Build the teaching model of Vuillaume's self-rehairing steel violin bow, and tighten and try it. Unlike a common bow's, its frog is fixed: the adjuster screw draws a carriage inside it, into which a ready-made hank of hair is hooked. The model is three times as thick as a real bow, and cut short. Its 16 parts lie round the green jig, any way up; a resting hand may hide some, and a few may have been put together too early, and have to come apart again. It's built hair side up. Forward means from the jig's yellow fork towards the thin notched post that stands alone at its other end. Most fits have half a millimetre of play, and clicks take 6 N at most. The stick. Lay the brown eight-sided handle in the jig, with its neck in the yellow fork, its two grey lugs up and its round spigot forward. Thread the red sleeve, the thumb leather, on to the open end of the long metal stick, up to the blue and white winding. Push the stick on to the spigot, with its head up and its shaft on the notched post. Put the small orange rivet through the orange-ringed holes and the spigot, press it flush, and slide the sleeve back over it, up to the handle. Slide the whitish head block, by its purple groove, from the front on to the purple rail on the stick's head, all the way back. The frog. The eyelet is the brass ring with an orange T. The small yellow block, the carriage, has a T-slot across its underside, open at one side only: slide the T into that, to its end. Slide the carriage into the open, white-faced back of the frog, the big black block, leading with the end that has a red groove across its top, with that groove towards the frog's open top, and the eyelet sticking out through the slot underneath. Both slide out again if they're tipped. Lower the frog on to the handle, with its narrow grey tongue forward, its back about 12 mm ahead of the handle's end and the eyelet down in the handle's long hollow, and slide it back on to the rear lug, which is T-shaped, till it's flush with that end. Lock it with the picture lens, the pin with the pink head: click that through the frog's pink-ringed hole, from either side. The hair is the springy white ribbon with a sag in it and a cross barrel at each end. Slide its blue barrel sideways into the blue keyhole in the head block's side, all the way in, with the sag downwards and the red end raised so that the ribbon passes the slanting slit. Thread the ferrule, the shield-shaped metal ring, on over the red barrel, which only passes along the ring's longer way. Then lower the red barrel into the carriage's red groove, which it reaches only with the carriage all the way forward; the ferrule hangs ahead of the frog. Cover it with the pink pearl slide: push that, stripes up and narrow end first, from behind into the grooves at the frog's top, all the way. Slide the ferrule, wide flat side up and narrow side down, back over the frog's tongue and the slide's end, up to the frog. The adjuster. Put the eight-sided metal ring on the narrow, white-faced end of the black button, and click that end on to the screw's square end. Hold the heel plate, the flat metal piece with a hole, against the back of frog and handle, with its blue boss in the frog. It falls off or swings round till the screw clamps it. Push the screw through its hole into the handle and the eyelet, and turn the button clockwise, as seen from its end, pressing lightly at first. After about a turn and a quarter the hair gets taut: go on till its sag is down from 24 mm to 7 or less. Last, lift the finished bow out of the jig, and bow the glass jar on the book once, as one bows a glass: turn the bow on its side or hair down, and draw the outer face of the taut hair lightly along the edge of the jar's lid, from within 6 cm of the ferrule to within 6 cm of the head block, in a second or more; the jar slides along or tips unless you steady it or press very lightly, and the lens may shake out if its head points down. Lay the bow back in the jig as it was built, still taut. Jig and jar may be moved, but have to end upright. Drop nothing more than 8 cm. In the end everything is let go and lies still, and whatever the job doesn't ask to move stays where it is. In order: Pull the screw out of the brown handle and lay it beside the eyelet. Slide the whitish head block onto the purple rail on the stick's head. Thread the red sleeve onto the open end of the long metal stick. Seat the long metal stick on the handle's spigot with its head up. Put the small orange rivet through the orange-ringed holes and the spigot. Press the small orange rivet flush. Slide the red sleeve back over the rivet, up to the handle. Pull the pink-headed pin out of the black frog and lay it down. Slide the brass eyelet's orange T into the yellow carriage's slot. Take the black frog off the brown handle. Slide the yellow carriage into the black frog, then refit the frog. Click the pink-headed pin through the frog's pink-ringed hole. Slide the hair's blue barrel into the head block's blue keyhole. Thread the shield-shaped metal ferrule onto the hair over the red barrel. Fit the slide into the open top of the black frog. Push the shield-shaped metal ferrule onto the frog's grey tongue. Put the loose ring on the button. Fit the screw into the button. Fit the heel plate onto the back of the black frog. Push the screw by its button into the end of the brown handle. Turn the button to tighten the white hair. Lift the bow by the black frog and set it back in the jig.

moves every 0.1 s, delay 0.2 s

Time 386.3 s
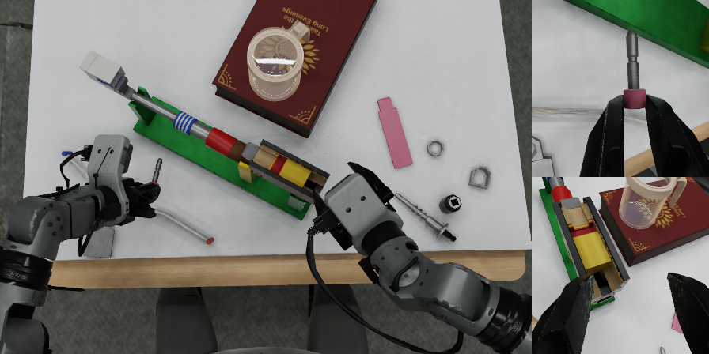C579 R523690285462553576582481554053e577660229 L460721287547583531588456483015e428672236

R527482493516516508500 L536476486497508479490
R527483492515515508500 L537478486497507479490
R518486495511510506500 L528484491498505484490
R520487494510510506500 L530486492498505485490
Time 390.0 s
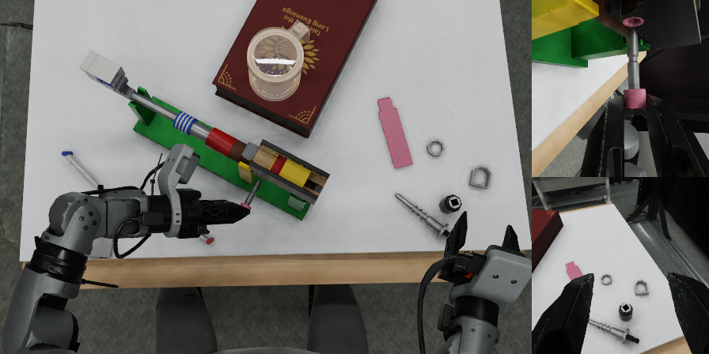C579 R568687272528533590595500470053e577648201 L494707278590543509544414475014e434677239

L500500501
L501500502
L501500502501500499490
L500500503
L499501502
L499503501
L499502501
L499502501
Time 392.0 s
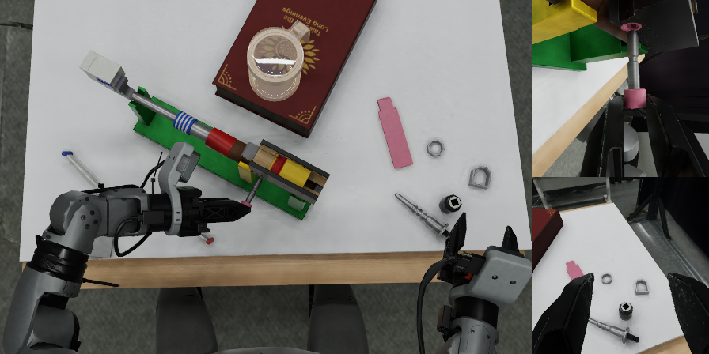C579 R568687272528533590595500470053e577648201 L494707278590543510543414474014e435677239

L502500505
L502500504
hold
hold
hold
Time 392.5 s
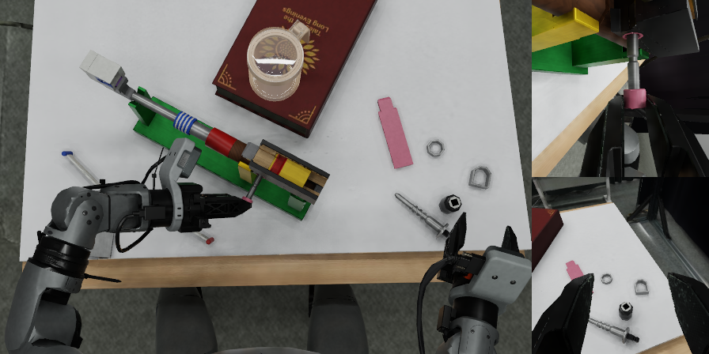C579 R568687272528533590595500470053e577648201 L494707280590543510544414474014e435677240

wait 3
L502500501
L503500503
L502500502
hold
hold
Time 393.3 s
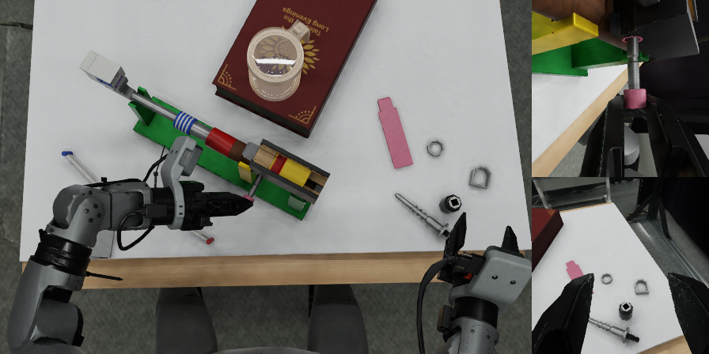C579 R568687272528533590595500470053e577648201 L495707281590543510544414474014e436677241

hold
L502500502
L504499505
L505499507
L504499506
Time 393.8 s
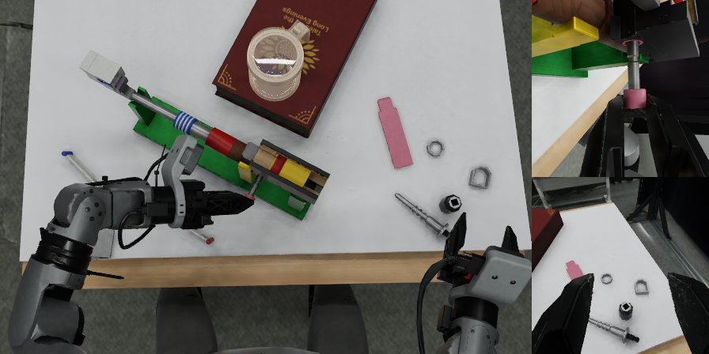C579 R568687272528533590595500470053e577648201 L495707282590543510544414474014e436677242

L504499506
L504499506
L505499507501501499490
L505499507
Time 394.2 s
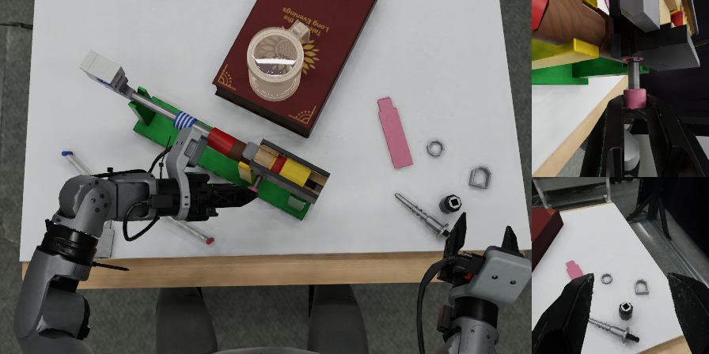C579 R568687272528533590595500470053e577648201 L496707284590543510544414475014e438677244

L506498508
L506498508
L506498508
L506497508
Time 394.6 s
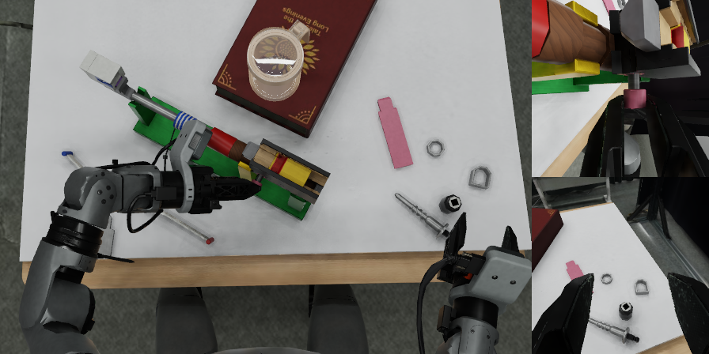C579 R568687272528533590595500470053e577648201 L497707286590543509544414474014e439676246

L504497505
L503498502
L502498502
L502497502
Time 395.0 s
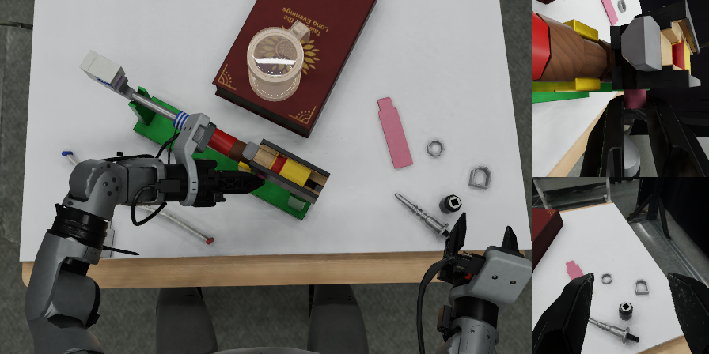C579 R568687272528533590595500470053e577648201 L498707288590543509544414474014e441675248

L503497502
L503497502
L502498502
L502498501
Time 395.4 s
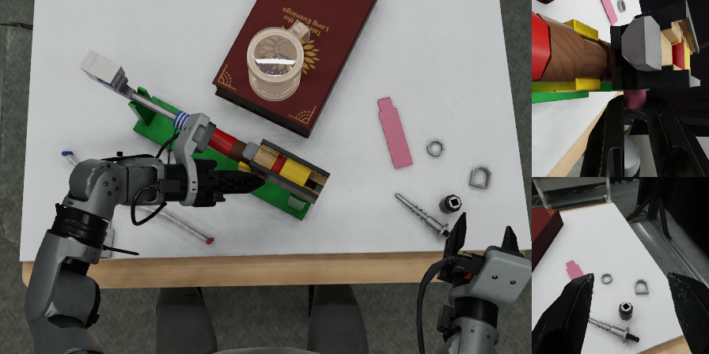C579 R568687272528533590595500470053e577648201 L498707288590543509544414474014e441675249

L502498502
L503497502
L503497502
L502497502
L502497502
L503497501
L502498502
L503497502
L503497502
L502497502
L502497502
L503497502
L503497501
L503497502
L503497502
L503495504502499498490
L503492507503499497490
L503492507503499497490
L503492506503499497490
L503493506503499498490
L503493506503499498490
L503493506503499498490
L503493506503499498490
L503492506503499498490
L503493506503499498490
L502495504502499499490
L502498502501500499490
L501498502
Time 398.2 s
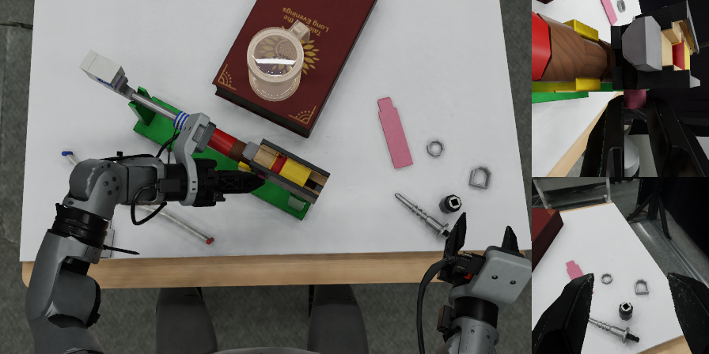C579 R568687272528533590595500470053e577648201 L498707288590543509544414475014e441675249

L501498502501500499514
L501498502501500500505
L501498501
hold
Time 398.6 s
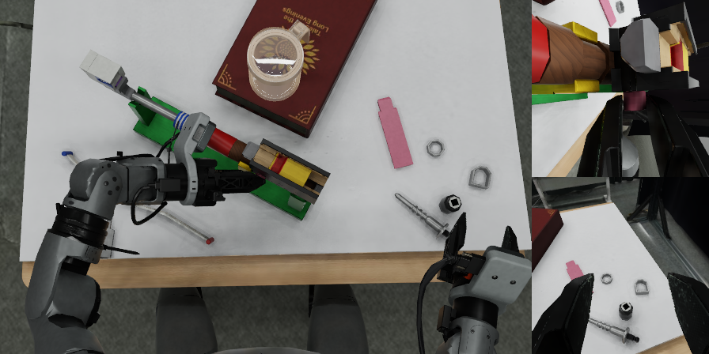C579 R568687272528533590595500470053e577648201 L499707288590542510543414474019e441675249

hold
hold
hold
hold
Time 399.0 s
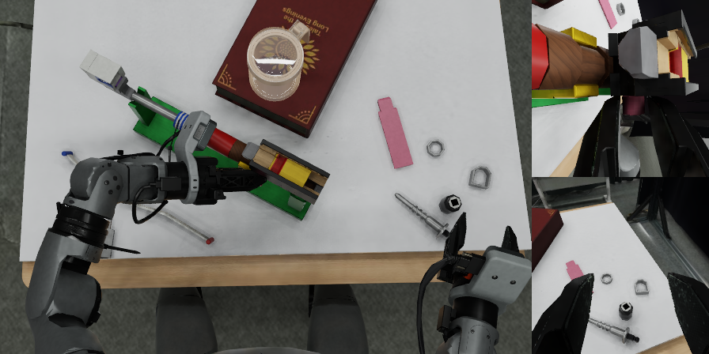C579 R568687272528533590595500470053e577648201 L499706289590543510544414474019e441675249

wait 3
L493497499500498505500
L486495499500496511500
L481492498500495515500
L480492498500495515500
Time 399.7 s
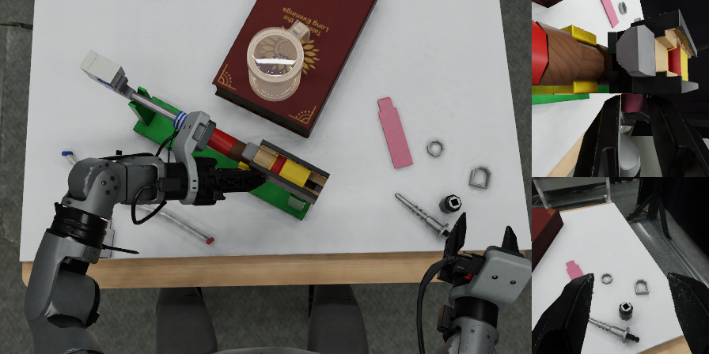C579 R568687272528533590595500470053e577648201 L497706288587548511549417475019e440675248

L477496498503491513500
L473501498506486512500
L472503500509482511500
L473501503510481510500
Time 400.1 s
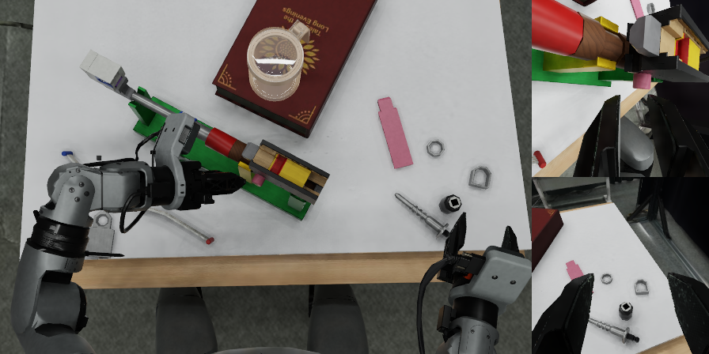C579 R568687272528533590595500470053e577648201 L488706287575562521566428479019e436676243

L473502505511481510500e497513469
L472503505510480510500e501514469
L469505505510479510500
L468506504510478510500
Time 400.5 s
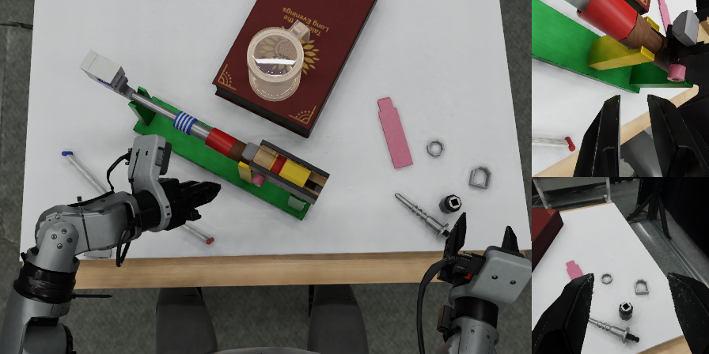C579 R568687272528533590595500470053e577648201 L481707286564566540575436486019e433679232

L469508504509478510500
L469508503508478510500
L468511502507478509500
L468512501506478509500
